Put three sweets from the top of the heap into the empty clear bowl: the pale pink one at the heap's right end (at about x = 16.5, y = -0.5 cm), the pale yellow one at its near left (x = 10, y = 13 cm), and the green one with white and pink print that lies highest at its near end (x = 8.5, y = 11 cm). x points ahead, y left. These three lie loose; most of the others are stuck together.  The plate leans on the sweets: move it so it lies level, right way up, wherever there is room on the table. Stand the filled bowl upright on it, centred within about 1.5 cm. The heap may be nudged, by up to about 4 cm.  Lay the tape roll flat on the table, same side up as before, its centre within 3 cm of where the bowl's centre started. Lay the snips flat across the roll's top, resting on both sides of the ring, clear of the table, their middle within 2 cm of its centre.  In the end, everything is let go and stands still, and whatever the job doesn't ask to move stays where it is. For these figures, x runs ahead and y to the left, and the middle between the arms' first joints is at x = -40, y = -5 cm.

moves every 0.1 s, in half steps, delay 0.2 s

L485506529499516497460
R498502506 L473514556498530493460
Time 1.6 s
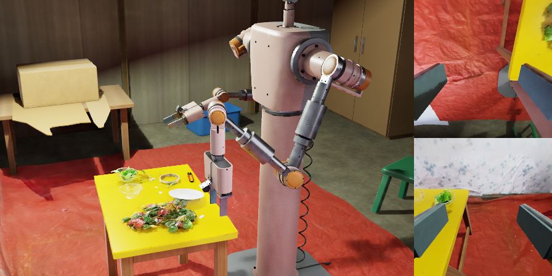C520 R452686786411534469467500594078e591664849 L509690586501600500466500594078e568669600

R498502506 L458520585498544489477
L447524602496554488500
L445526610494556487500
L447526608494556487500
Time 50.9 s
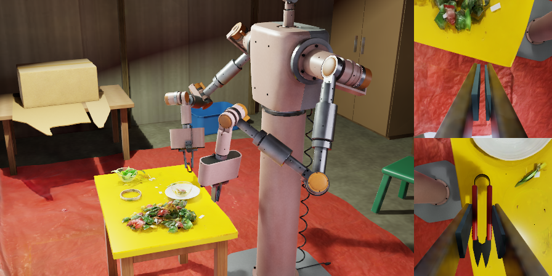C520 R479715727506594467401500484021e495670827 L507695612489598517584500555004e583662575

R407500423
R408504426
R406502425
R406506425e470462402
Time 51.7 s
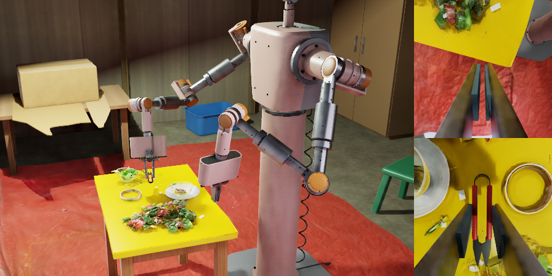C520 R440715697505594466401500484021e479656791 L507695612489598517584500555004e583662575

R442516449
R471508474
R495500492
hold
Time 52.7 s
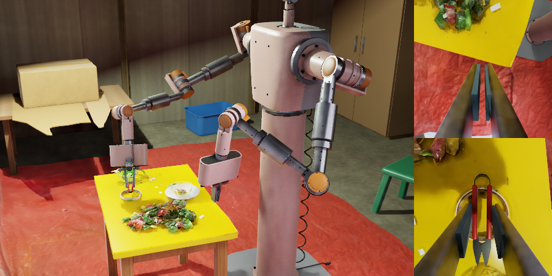C520 R424719684505594466401499484021e476642770 L507695612489598517584500555004e583662575

R503522499
R500512500500500500522
R500506500500500500522
R500502500500500500507
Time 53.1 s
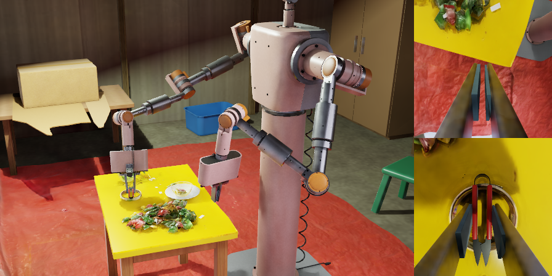C520 R425725684505594467401500485028e477641767 L507695612489598517584500555004e583662575

hold
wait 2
R499466502
R499432504
R504406525
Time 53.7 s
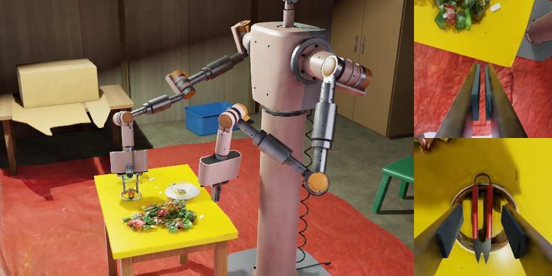C520 R425724685506594467401501485042e477641768 L507695612489598517584500555004e583662575

R509394546
R517420581
R529452607e509560603
R534468621e521564604
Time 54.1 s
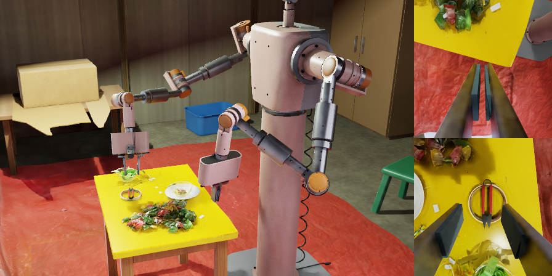C520 R427705691506594467401501484042e473644780 L507695612489598517584500555004e583662575

R534470621
R535470619
R537470620
R530476603
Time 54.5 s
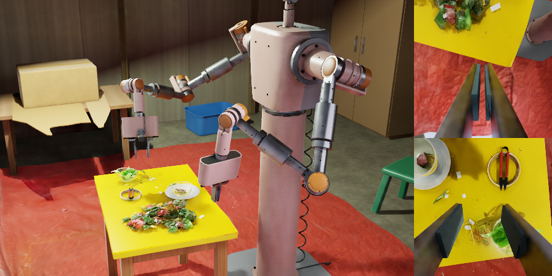C520 R434697715506594467401500484042e475654802 L507695612489598517584500555004e583662575

R524480586
R513490545e514512531
R501498513e509508503
hold
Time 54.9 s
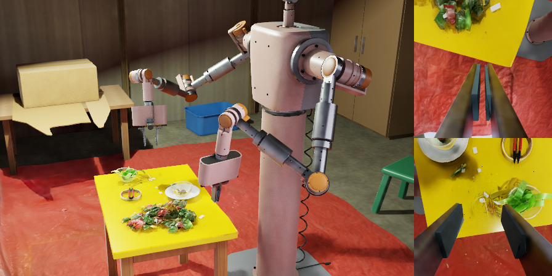C520 R440692734506594467401500484042e479658818 L507695612489598517584500555004e583662575

hold
hold
hold
hold
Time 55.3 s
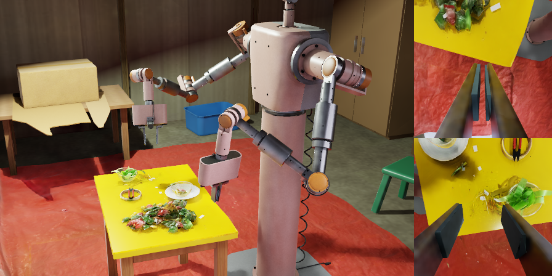C520 R440692735505594467401500484042e479659818 L507695612489598517584500555004e583662575

hold
hold
hold
hold
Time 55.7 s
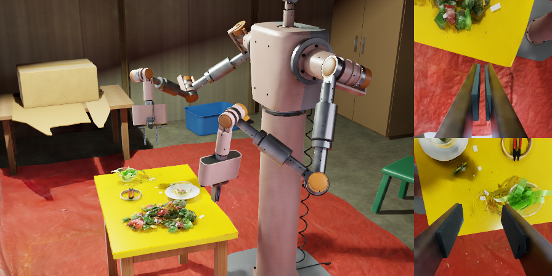C520 R440692735505594467401500484042e479659818 L507695612489598517584500555004e583662575

hold
hold
hold
hold
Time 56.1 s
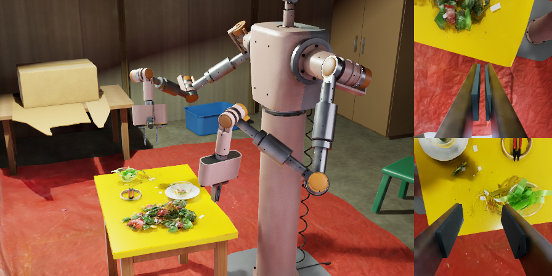C520 R440692735505594467401500484042e479659818 L507695612489598517584500555004e583662575

hold
hold
hold
hold
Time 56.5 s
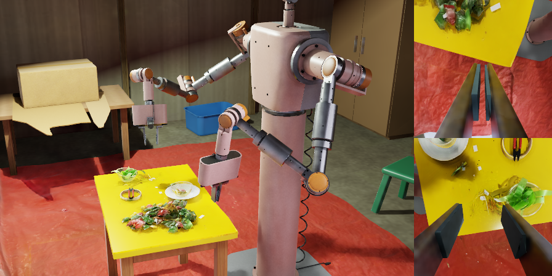C520 R440692735505594467401500484042e479659818 L507695612489598517584500555004e583662575

done
